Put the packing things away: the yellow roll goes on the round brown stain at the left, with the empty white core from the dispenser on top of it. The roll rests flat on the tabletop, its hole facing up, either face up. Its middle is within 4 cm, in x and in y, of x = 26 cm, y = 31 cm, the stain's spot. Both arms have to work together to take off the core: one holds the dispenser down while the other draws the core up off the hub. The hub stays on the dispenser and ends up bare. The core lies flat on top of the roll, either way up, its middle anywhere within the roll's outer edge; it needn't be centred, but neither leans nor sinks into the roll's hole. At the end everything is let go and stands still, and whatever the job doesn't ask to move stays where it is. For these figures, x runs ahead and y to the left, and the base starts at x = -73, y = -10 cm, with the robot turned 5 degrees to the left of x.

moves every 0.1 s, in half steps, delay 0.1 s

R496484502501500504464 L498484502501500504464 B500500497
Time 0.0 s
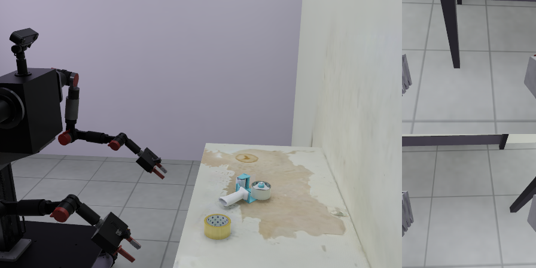C520 R440741590574567492487502401070e315702601 L449754787573567491490497401071e325704807 E500532

R493464511501500504464 L496466501501500510464
R483432528501500510473 L493428511503502522473
R474406546502498518485 L490398517504502532485
R470396566503498520495 L488380534504502534495
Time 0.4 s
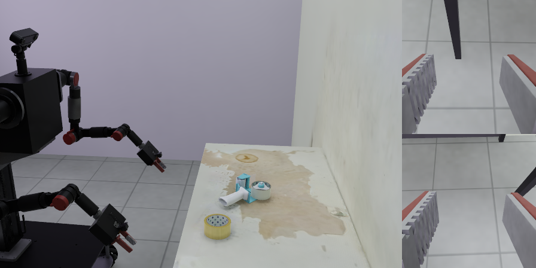C520 R436729594567574492487502401037e321700603 L448741790562578492491498400038e336702811 E500532

R466402581503498522500 L480380545505502536500
R468412595503498520500 L477382555507504537500
R469420603503498520500 L476386564507504537500
R468428611503498522500 L473390572505502536500
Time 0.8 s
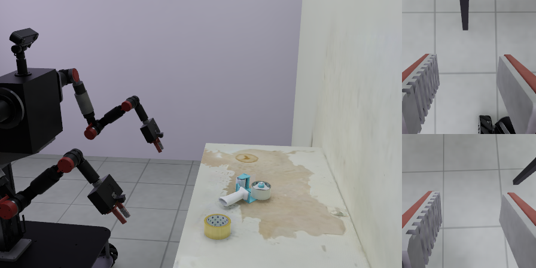C520 R428712612553584494486501401035e336694612 L443717801538592495488499401036e361691817 E500532

R469430615503498522500 L470396577505502538500
R469436619501498522500 L468400581507502537500
R469440619501498522500 L466404583507502535500
R468446623503496520500 L473426568504502528500
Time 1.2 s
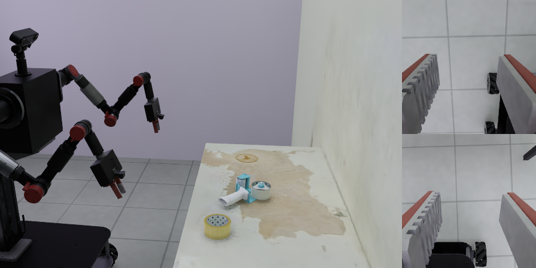C520 R420699636537593495486500401035e350684626 L436696818510599499488501401036e380675824 E500532

R468448623503496520500 L480446551503502520500
R471454615503498520500 L489472526502500512500
R476460606502498518500 L497490506
R485474571502496512500
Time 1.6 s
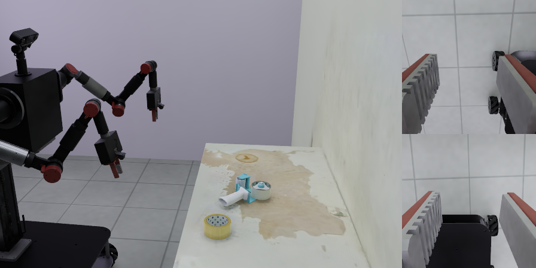C520 R414690660523597496486499401035e357672640 L434689825502600500488500401036e385665828 E500532

R493484539 Le494496517
R498494516e494492519 Le494496517
R499496506e496498513
R503496504
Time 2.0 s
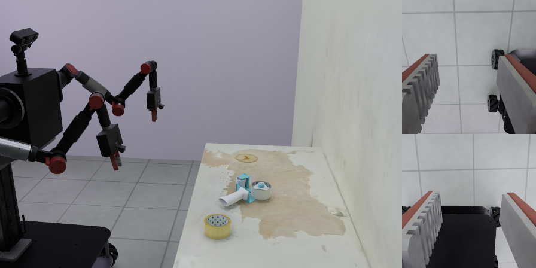C520 R413688664521598496486499401035e358668645 L433689825501600500488500401036e385664830 E500532

R503498504
hold
hold
hold
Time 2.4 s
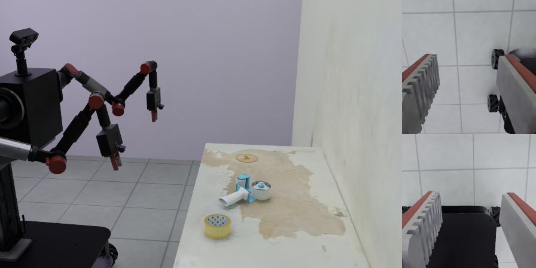C520 R413688664521598496486499401035e358668645 L433689825500600500488500401036e385665830 E500532

B505499499
B510498498
B515498497
B518497496
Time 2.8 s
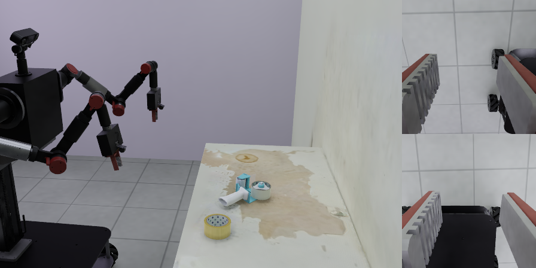C520 R414688664521598496486499401035e359668645 L435689825500600500488500401036e387664829 E500532

B518497496
B518496496
B518496496
B518496496
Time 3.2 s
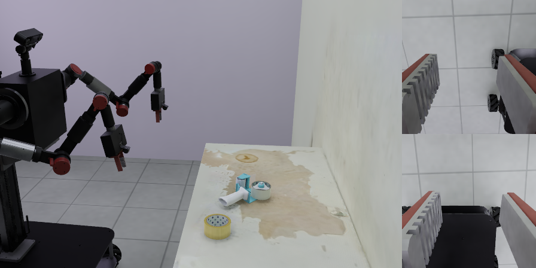C520 R418688661521598496486499401035e363668643 L440689822500600500487500401036e392664827 E500532

B519497496
B519497496
B519497495
B519497495
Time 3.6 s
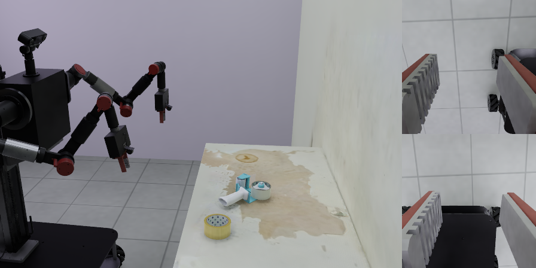C520 R423688659521598496485499401035e368668641 L446689820500600500486500401036e398664825 E500532

B518496496
B518496496
B518496496
B518497496
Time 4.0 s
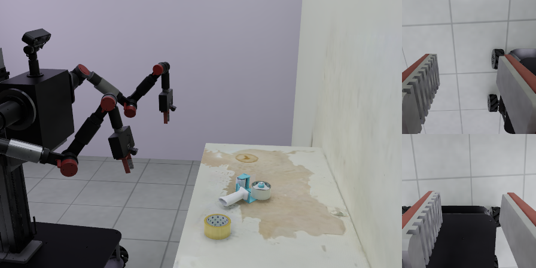C520 R427688657521598496484499401035e372668639 L452689817500600500485500401036e404664823 E500532

B518497495
B519497495
B519496496
B519496496
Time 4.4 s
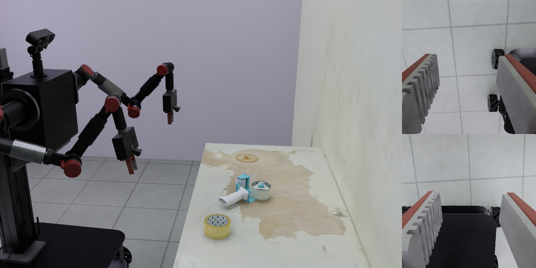C520 R431688654521598496483499401035e376668638 L457689815500600500484500401036e409664821 E500532

B519496496
B518497496
B518497495
B518497495
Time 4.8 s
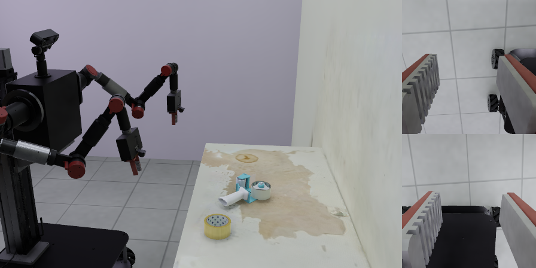C520 R436688652521598496483499402035e380668636 L463689812500600500484500401036e415664819 E500532

B518497495
B519496496
B519496496
B519496496
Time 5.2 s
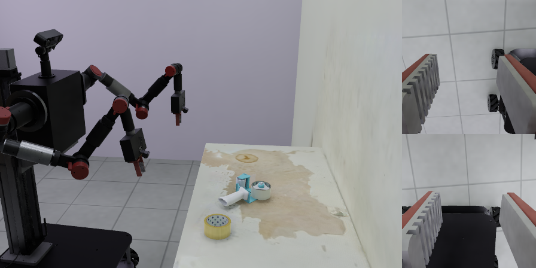C520 R440688649521598495482499402035e384668634 L468689809500600500483500401036e421664816 E500532

B518496496
B518497495
B518497496
B518497496
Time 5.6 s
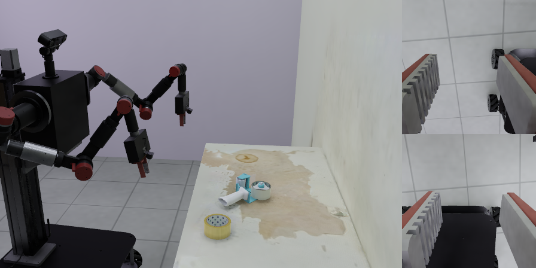C520 R444688647521598495481499402035e388668631 L474689806500600500482500402036e426664814 E500532

B519497496
B519496495
B519496495
B519496496
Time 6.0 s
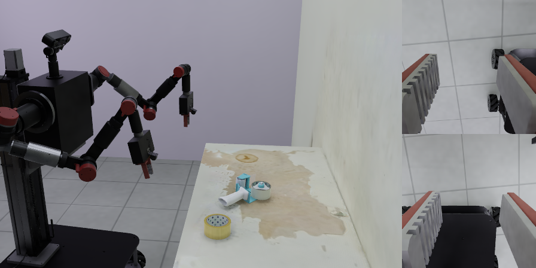C520 R448688644521598495480499402035e392668629 L480689804500600500481500402036e432664812 E500532

B518497496
B518497496
B518497496
B518497496
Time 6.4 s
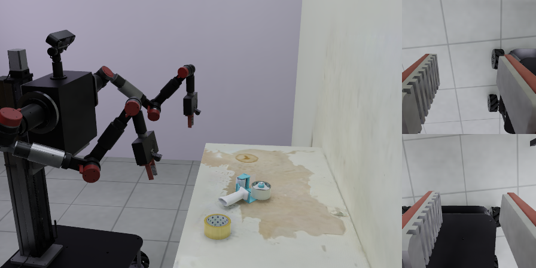C520 R453688642521598495479499402035e397668627 L485689801500600500481500402036e437664809 E500532

B519496495
B519496495
B519496496
B519496496
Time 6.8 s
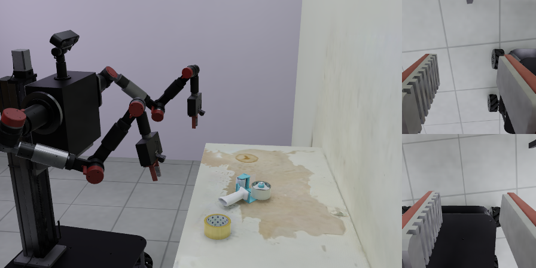C520 R457688639520598495478499402035e401668625 L491689798500600500480500402036e443664807 E500532

B518497496
B518497496
B518497495
B518497495
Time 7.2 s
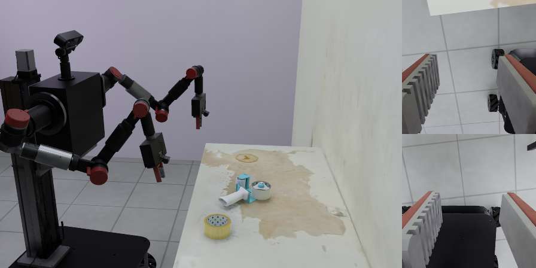C520 R461688636520598495478499403035e405668623 L496689795500600500479500402036e448664804 E500532

B518496495
B518496496
B519496496
B519497496
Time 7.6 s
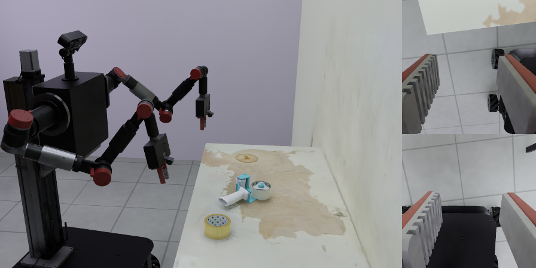C520 R465688634520598494477499403035e409668621 L501689792500600500478500402036e454664801 E500532

B519497496
B519497496
B518497495
B518496495
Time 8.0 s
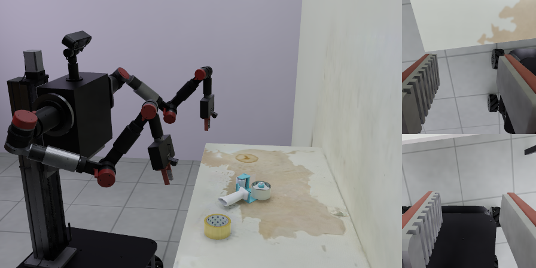C520 R469688631520598494476499403035e413668618 L507689789500600500477500403036e459664799 E500532

B518496496
B518496496
B519496496
B519497496
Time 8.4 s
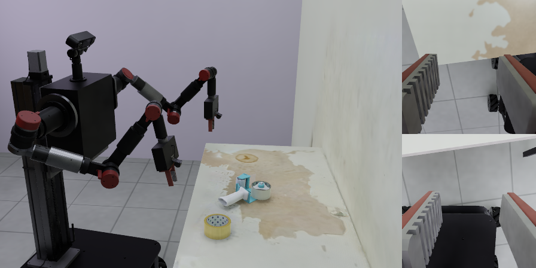C520 R473688628520598494475499403035e417668616 L512689786500600500476500403036e465664796 E500532

B519497496
B519497495
B518497495
B518496495
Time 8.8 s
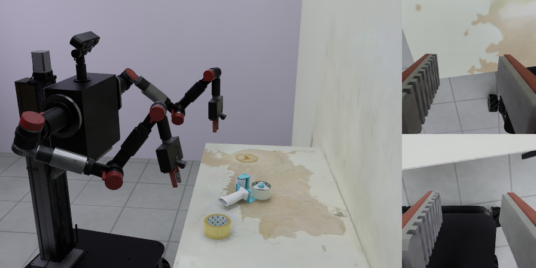C520 R477688625520598494474499403035e421668614 L518689783500600500476500403036e470664793 E500532

B518496496
B518496496
B519497496
B519497496
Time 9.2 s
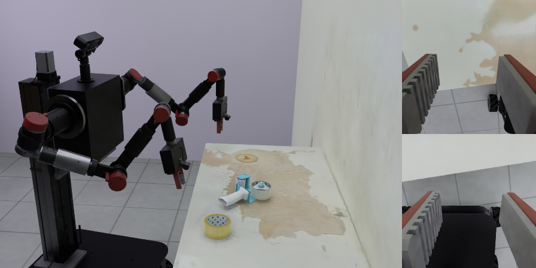C520 R481688622520598494474499404035e424668611 L523689779500600500475500403036e476664790 E500532

B519497495
B519497495
B518497496
B518496496
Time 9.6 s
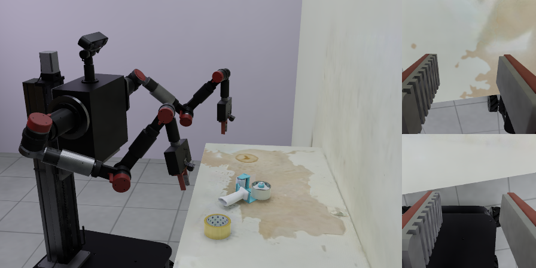C520 R485688620520598494473499404035e428668609 L528689776500600500474500403036e481664788 E500532

B518496496
B518496496
B519497495
B519497496
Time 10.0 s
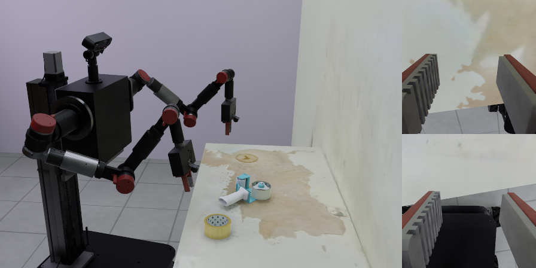C520 R489688617520598493472499404035e432668607 L533689773500600500473500404036e486664785 E500532

B519497496
B519497495
B518496496
B518496496
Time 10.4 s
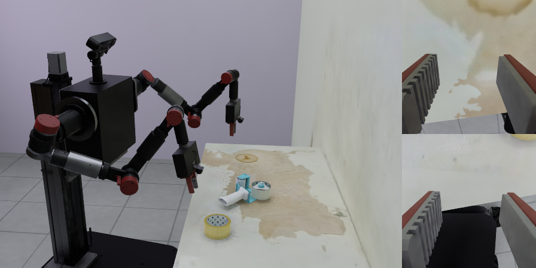C520 R493688614520598493471499404035e436668604 L539689770500600500472500404036e492664782 E500532

B518496495
B518497495
B519497496
B519497496
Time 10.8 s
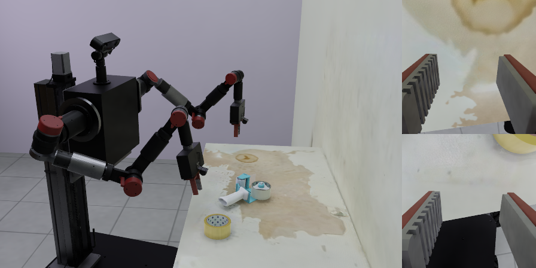C520 R497688611520598493470499404035e440668602 L544689766500600500472500404036e497664779 E500532

B519497496
B519496496
B518496495
B518496495
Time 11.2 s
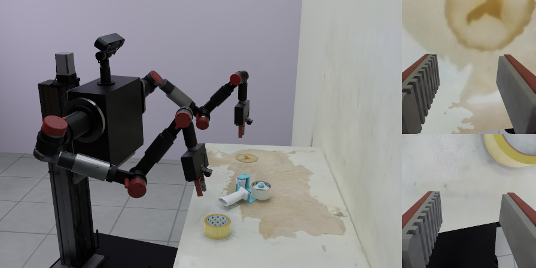C520 R501688608520598493470499405035e444668599 L549689763500600500471500404036e502664776 E500532

B518497496
B519497496
B519497496
B519497496
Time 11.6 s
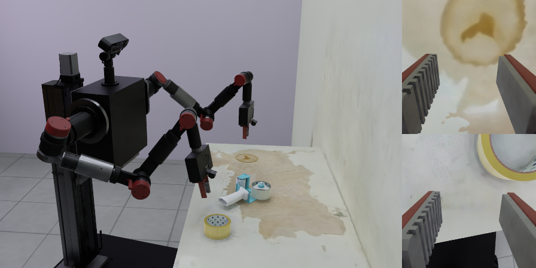C520 R505688605520598493469499405035e448668596 L554689760500600500470500405036e508664773 E500532

B519496495
B518496495
B518496496
B518497496
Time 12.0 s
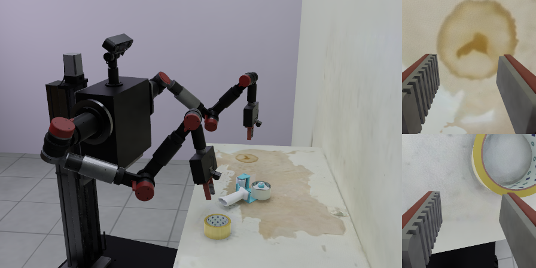C520 R509688602520598493468499405035e451668594 L559689756500600500469500405036e513664770 E500532

B514498497
B509498498
hold
hold
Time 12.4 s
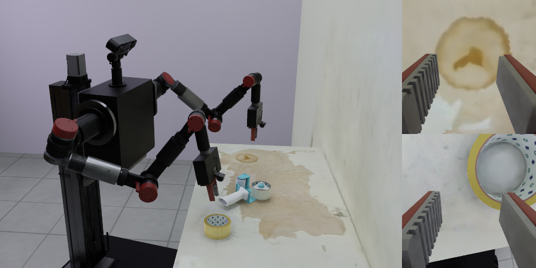C520 R511688600520598492468499405035e454668592 L563689754500600500469500405036e516664768 E500532

hold
hold
E500591
E500591
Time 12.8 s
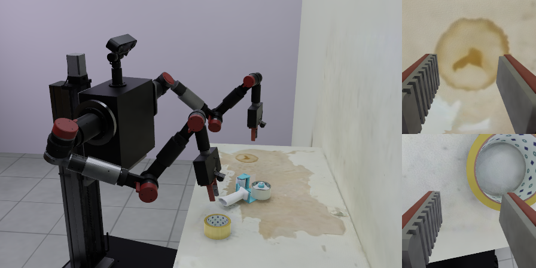C520 R511688600520598492468499405035e454668592 L563689754500600500469500405036e516664768 E500536

E500549
E500510
hold
hold
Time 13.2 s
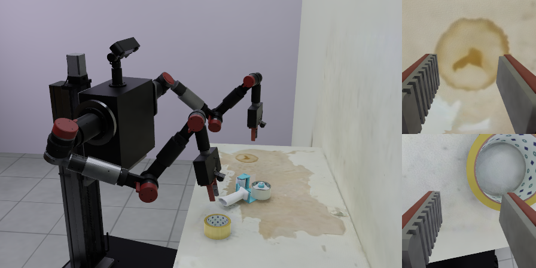C520 R511688600520598492468499405035e454667592 L563689754500600500469500405036e516664768 E500550

R506512498503502508500
R513524496504502513500
R523544492509500520500
R530558490511500528500
R523542492507500521500
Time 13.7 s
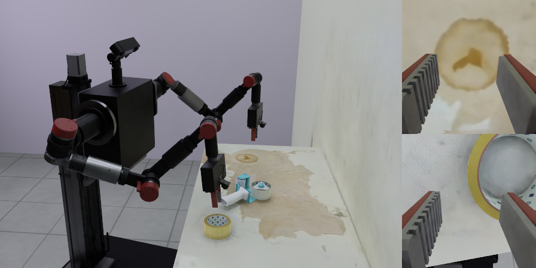C520 R515697598504600498468500405035e456665590 L563689753500600500469500405036e516664768 E500550

R515522495504500511500
R508508497
R502502499
hold
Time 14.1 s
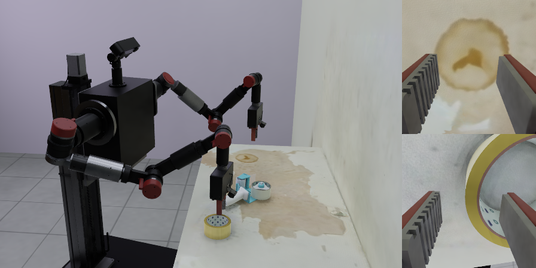C520 R517700598499600500468500405035e459661588 L563689753500600500469500405036e516664768 E500550

hold
R499506498
R501514497
R502528499
R500540500
R497534499498500501465
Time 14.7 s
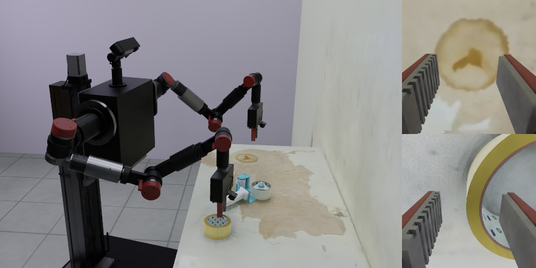C520 R518705598500600500468500405035e458663588 L563689753500600500469500405036e516664768 E500550

R499522498498500501465
R500510500500500500475
R500502500500500500487
R500500500500500500490
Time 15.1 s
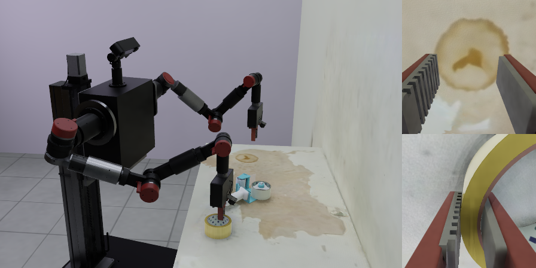C520 R518707598500600500468500405010e457665588 L563689753500600500469500405036e517665767 E500550

R500500500500500500490
R500502500500500500490
hold
R501484502511500496490 L492494484494500502500
R501466502521500493490 L486488465489500504500
R500436506540500487490 L473478431475502508500
R498410511555500481490 L464470405466502512500
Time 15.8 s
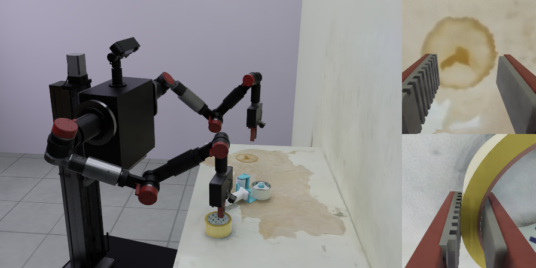C520 R518701599505599516468517407010e457666586 L560687746497600491469490406035e517665763 E500550

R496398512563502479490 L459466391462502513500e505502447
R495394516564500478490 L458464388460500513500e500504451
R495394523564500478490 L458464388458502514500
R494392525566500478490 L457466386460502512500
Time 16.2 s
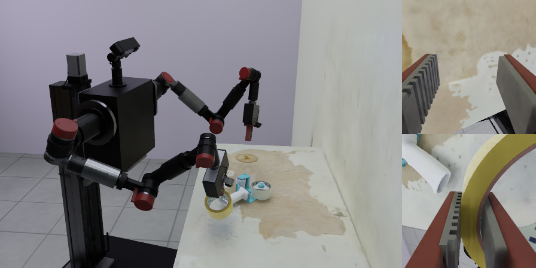C520 R518678602520578559474562426009e457666583 L551680722487592462471460413035e517666751 E500550

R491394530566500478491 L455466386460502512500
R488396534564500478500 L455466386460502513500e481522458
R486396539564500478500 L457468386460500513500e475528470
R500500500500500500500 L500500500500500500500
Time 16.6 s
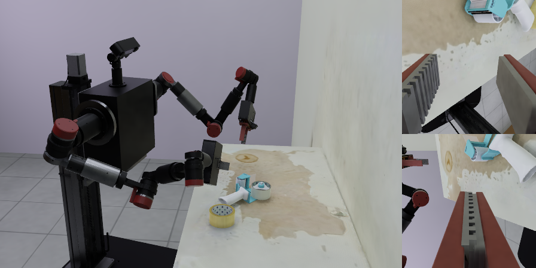C520 R515655609530538588488593465000e456665587 L542673698479576438476434428035e515669740 E500550

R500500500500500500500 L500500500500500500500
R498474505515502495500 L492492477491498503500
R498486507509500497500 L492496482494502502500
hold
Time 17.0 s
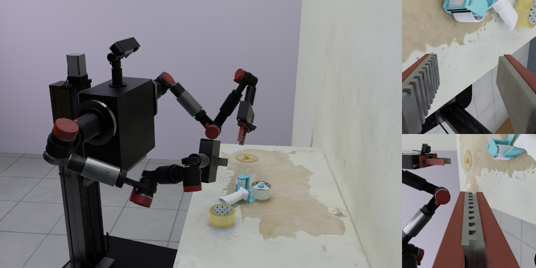C520 R515655609530537588488593465000e455665589 L542673698479575437476434429035e514670739 E500550

hold
R503510501491500503525
R504522505482500504525
R510550511463502508518
R516572516445504512506
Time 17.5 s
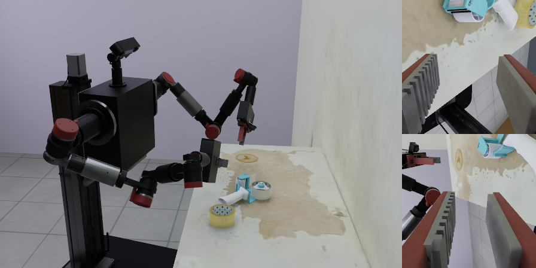C520 R516662610528551581483586452024e455665589 L542673698479575437476434429035e514670739 E500550

R518582517437504513500
R520586516433504514500
R518588515431504515500
R515586514433504514500e501494516
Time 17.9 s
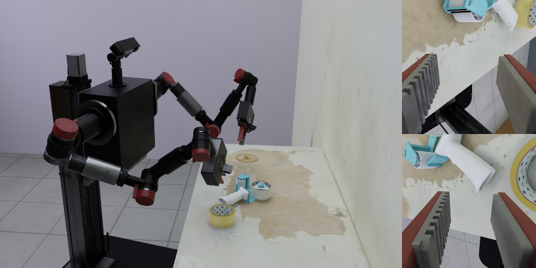C520 R520680614523586546474551418024e455665592 L542673698479575437476434429035e514670739 E500550

R512586511433504514500e503490520
R510584505433504514500
R505562503451502510500
R503544501467502507500
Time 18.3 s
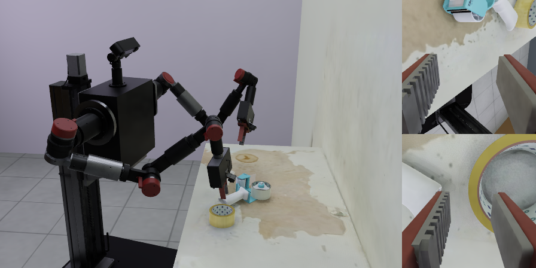C520 R521696615514599503469508405024e456662597 L542673698479575437476434429035e514670739 E500550

R502522499482502504500
R501504502
hold
hold
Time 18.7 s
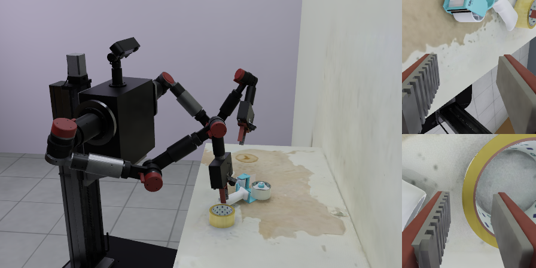C520 R522699615512599496468500405024e456661599 L542673698479575437476434429035e514670739 E500550

hold
R502506499
R504514499
R504528501
R504540501
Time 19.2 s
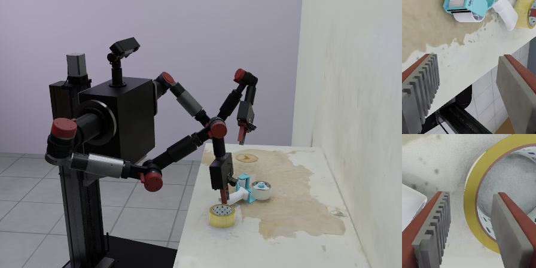C520 R523701615513599496468500405024e456662599 L542673698479575437476434429035e514670739 E500550

R502538499500500500475
R500530500500500500475
R498516501500500500485
R500504500500500500490
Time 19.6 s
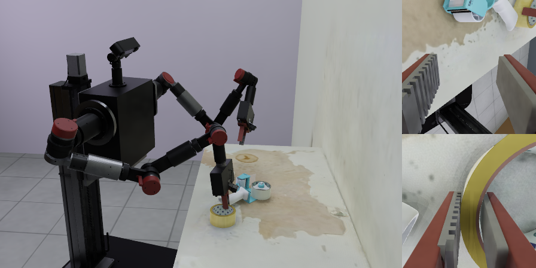C520 R523706615514599496467500405011e454664599 L542673698479575437476434429035e514670739 E500550

R496508499500500500490
R498500501500500500490
hold
hold
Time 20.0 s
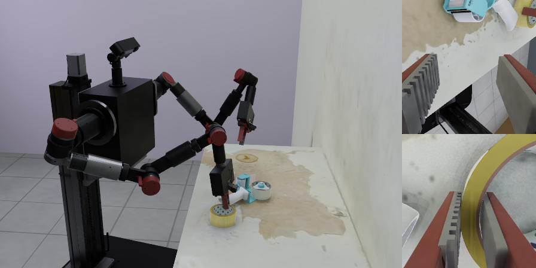C520 R523706615514599495467500406011e454664599 L542673698479575437476434429035e514670739 E500550

hold
R498486501509498497490 L494494483492500503500
R498470501521498493490 L488488466487500504500
R499438503542500488490 L474478431475500508500
